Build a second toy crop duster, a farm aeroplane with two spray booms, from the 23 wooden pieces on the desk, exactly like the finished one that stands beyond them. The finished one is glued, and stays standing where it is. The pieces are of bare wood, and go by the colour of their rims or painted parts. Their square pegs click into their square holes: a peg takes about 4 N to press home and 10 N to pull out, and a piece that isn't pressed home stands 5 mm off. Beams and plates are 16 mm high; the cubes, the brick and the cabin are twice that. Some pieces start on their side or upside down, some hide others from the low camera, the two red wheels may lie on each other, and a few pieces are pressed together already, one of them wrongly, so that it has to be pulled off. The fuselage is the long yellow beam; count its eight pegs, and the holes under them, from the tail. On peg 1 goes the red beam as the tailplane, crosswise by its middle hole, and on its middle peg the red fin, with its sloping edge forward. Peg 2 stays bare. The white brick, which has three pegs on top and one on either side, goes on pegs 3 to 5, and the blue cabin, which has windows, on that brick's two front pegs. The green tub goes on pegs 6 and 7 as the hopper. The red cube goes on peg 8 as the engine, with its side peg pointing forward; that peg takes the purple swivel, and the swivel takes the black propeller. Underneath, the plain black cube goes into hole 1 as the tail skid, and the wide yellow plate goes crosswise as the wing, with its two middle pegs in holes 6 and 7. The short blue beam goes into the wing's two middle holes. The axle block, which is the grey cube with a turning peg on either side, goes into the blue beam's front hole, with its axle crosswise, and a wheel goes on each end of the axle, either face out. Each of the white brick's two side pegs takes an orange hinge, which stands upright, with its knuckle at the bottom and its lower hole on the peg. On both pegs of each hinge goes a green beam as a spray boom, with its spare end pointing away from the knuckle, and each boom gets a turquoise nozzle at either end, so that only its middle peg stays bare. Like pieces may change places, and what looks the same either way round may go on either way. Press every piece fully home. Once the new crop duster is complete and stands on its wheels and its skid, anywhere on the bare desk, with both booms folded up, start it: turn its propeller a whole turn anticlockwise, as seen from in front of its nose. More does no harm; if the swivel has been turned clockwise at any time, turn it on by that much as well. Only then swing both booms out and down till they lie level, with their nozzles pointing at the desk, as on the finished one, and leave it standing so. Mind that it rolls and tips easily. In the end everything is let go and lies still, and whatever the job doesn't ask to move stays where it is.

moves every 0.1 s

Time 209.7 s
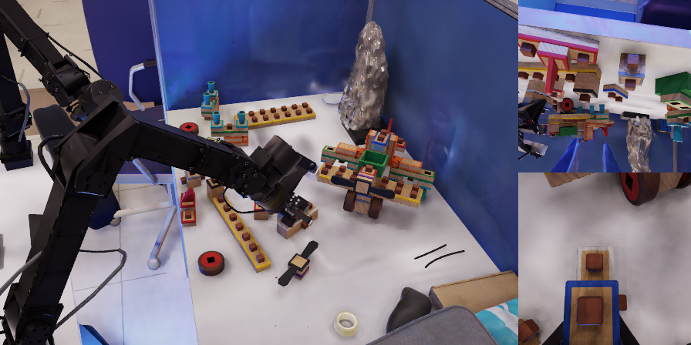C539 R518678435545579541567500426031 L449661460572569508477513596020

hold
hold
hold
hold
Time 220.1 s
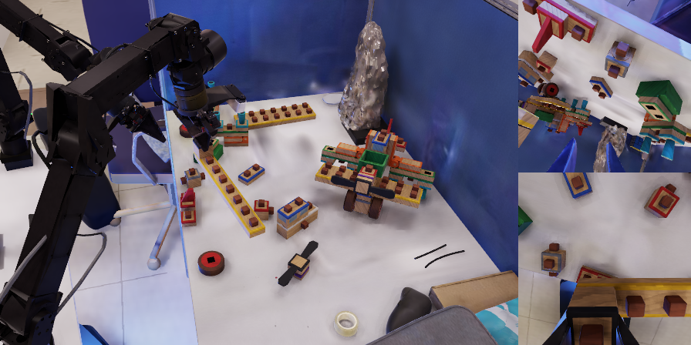C539 R471646452510599511546505411031 L449655471570571495464542584024

R492473484506498498490 L506495498490500502500
R492475485505498499490 L504497497490501503500
R491475482505498499490 L505496497488501503500
R488468477505498499490 L507494498486501503500
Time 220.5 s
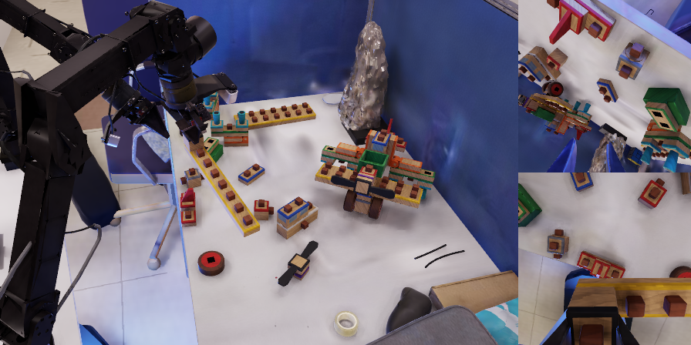C539 R467636446511598518548510413031 L451653471568572485462551577024

R491474483505498499490 L506496497490501502500
R491477483506497499490 L506496497489501503505
R489475480509496499490 L506495497487501503505
R489469480511496498490 L507494497485501503500
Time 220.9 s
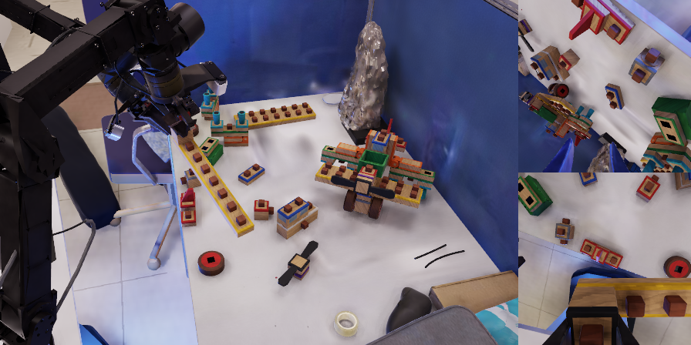C539 R463627438511596527551518416031 L453651471566571475461561569028

R492470483516494497490 L509493497483501504500
R494477486519492497490 L510491496480501505500
R496479490522491497490 L510490496478501505506
R498480494524490496490 L510490495477501505506
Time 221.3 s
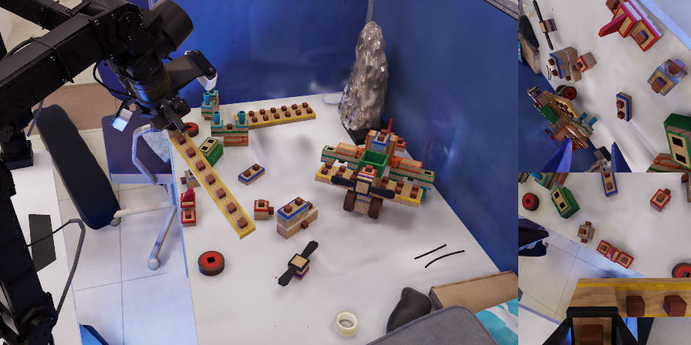C539 R461620432511589545556532424031 L457648471563567461457572555031

R499484498524490496490 L510490495477501505506
R501486501524490496490 L511488496477501504500
R503489504524490496490 L512487496477502504500
R504491505524490496490 L512486496477502504500
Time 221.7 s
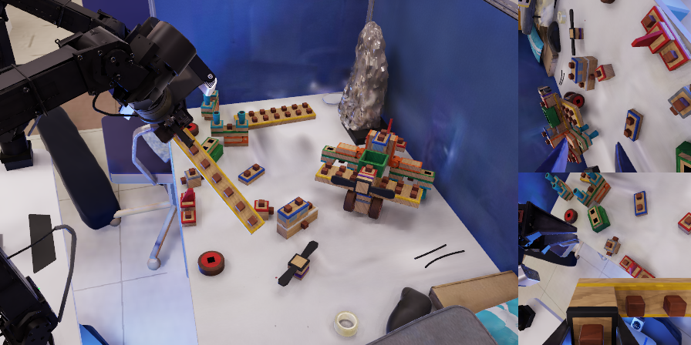C539 R461617430506571570564551443031 L461645471558557442451581531036

R505494508524490495490 L511486495477502504505
R506496511525489495490 L511486496477501504505
R510496515525489495490 L511486496477501504506
R513494518526489495490 L512486497476501504500
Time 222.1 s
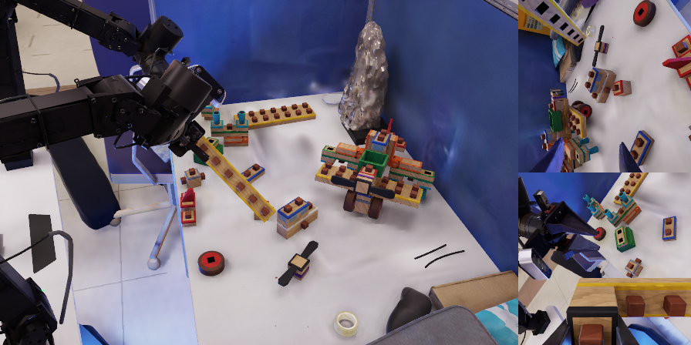C539 R465619433500549587570562465031 L465642471556543429446584508043

R518491526522491494490 L510487497479502503505
R521489532518493495490 L509488497482502502500
R523488533516494496490 L508488497484502502500
R521493532514494497490 L508488498484501502500
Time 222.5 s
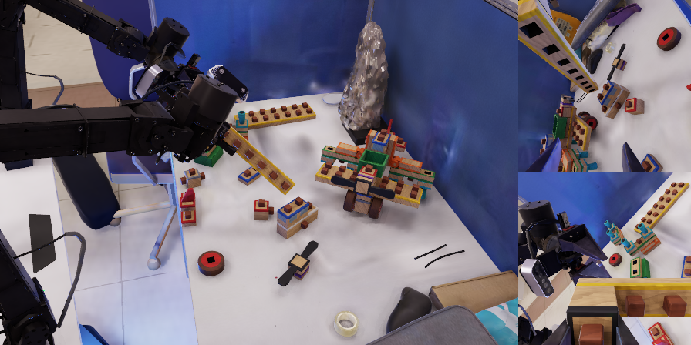C539 R473620443496531595573565482031 L469638471554529421443581490046

R521496532513494497490 L507489499484501503500
R520498530512495497490 L506490498485501502500
R513495520509496497490 L504494498490502502500
R504501510506497497490 L503495498491502501505
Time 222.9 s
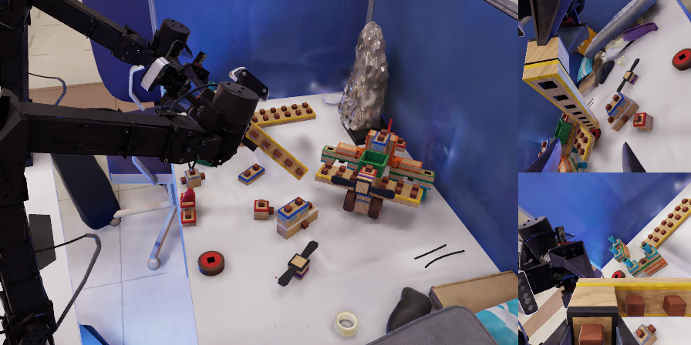C539 R481623452493522597574566490031 L471636470554518418440577478047

R499506504504498497490 L503495499492501501505
R498512503503498497490 L503495499493501501500
R499511503503498498490 L502496499494501501500
R499507503503498497490 L502498499495501501500
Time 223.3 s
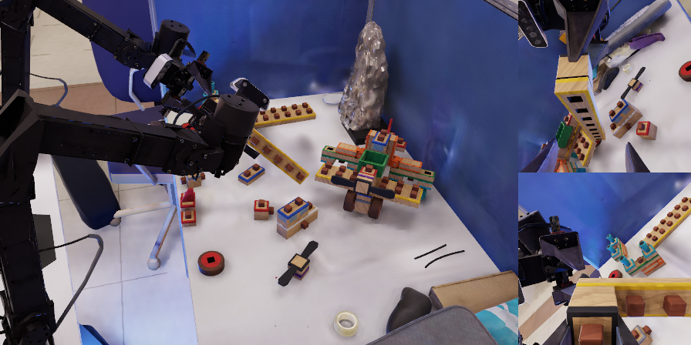C539 R481628453492521597575566492031 L472634470554513417439575472051

R498504502503498498490 L502498500495501501500
R498502502502499498490 L501499500496501501500
R498502502502499498490 L501499499497501501500
R499503502502499498490 L501499499497501500500
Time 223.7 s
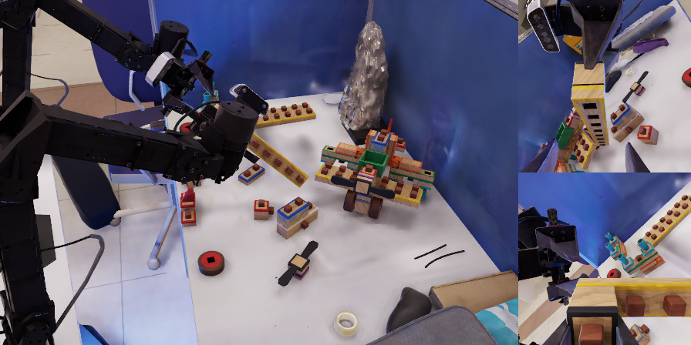C539 R481631453492521598575566492031 L473634471554510416439573469051

R499504502502499498490 L501499499497501500500
R499501501
R499498501502499498490
R499496501502499498490
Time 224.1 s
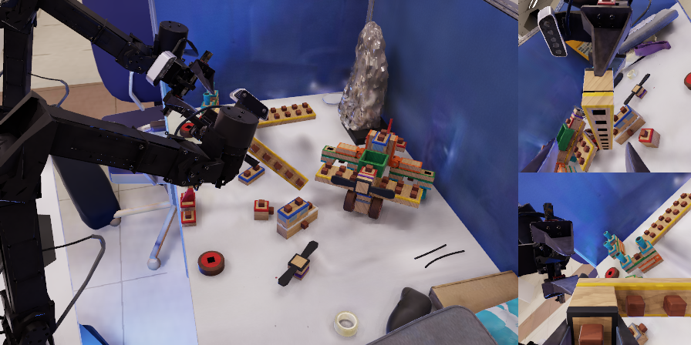C539 R481633453492520598575566492031 L473633470554508416439572468051

R499496501
R499496501
R499496501
R499496501
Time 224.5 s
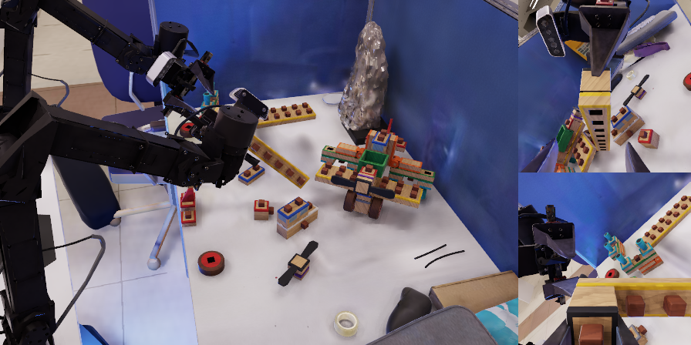C539 R481633453492520598576565493031 L473633470553508416438572468051

R499497501
hold
hold
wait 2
L506501491499501501500
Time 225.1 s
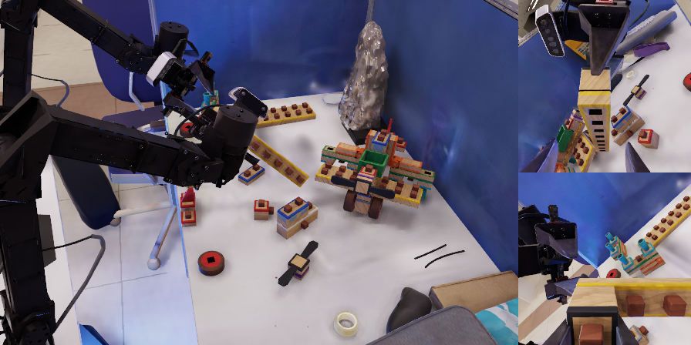C539 R480632453492519598576565494031 L473634470553508415438572468051

L511502483
L512501482
L511499486
L511498490
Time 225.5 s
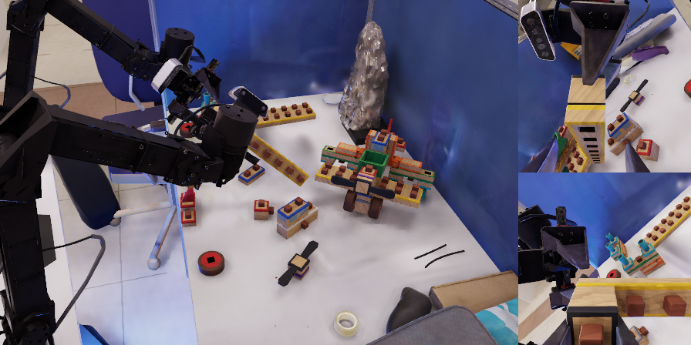C539 R480632453492519598576565494031 L477635464551508415437571468051

L509499490500499500500
L508499492
L507499494
L507498494
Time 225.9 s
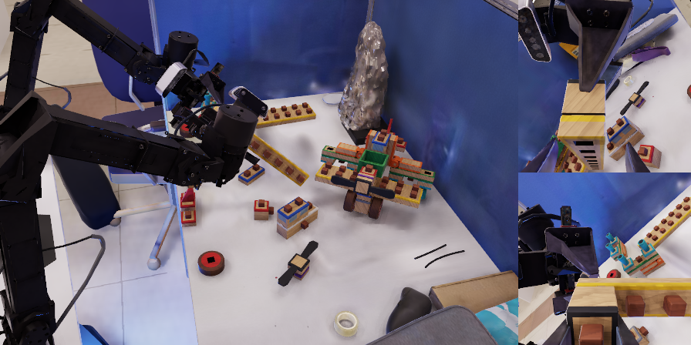C539 R480632453492519598576565494031 L479636461551508414436570468051

L507498493
L507498493
L505498495
L503497498500499500495
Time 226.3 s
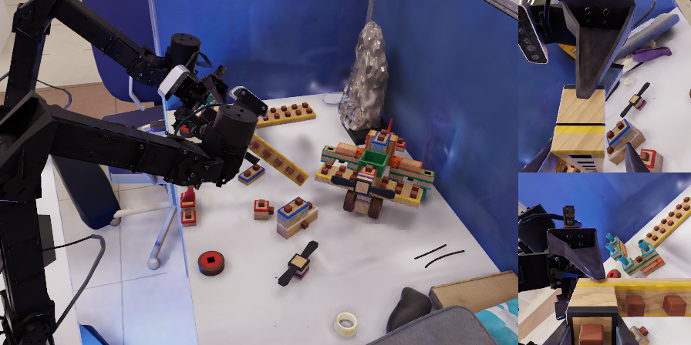C539 R480632453492519598576565494031 L480636459551508414436570468050

L503497500500500500495
L503497500
hold
hold
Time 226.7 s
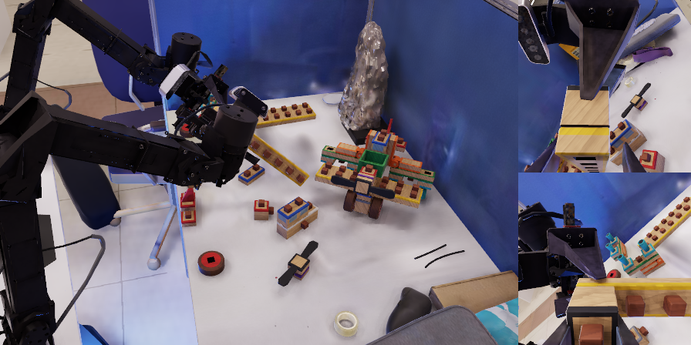C539 R480632453492519598576565494031 L481635459551508414436570468046

hold
L500499500500500499460
L500500500500500499460
L500500500500500499468
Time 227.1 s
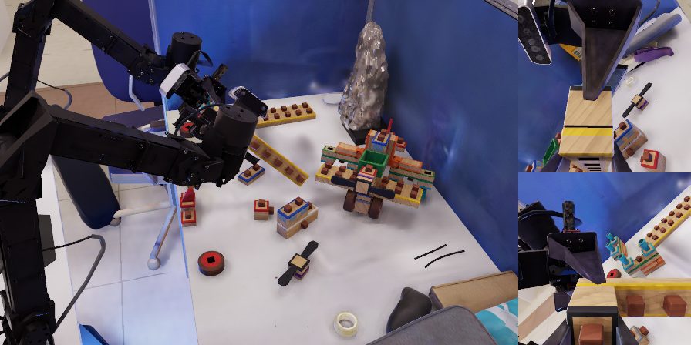C539 R480632453491519598576565494031 L481635459551508415436570468031

L499500500500500500470
L499500500500500500470
L500500499500500500470
L500500499
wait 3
R501500499 L501501502500499500490
R502499498 L501503504501498501490
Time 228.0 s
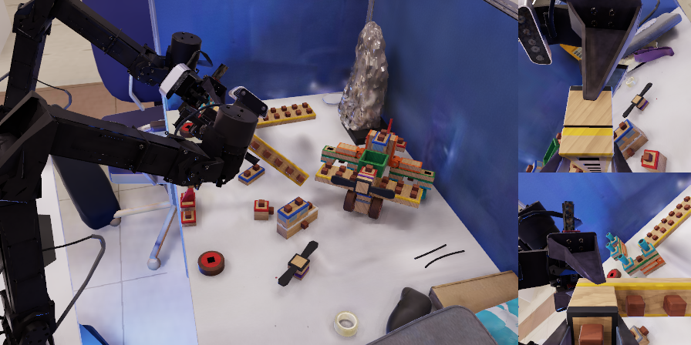C539 R480632453491519598576565494031 L481635459551508415436570468031

R503498498500501499490 L502504505
R503498498 L503505507501497502490
R504497498 L503505508500497502490
R504497497501501499490 L503506508501497503490
R505497497 L503506508501497503490
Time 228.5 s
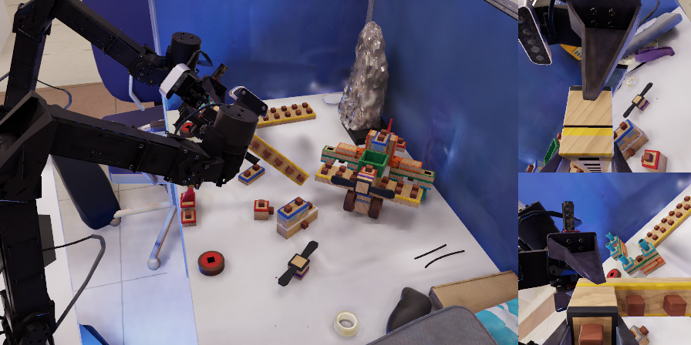C539 R480632453491519598576565494031 L481635459552508415437570468031

R505496497 L503507508501497503490
R505496496 L504508509501496503490
R505495496501502498490 L504508510501496503490
R506495496501502498490 L504508511501496503490
R507495496501502498490 L505509511501495504490
R507495495501502498490 L505509512501495504490
R507495495501502498490 L505509513501495504490
R507495495501502498490 L505509512501495504490
R507495495501502498490 L505509512501495504490
R507494495501502498490 L505509512501495504490
R507495496501502498490 L505509513501495504490
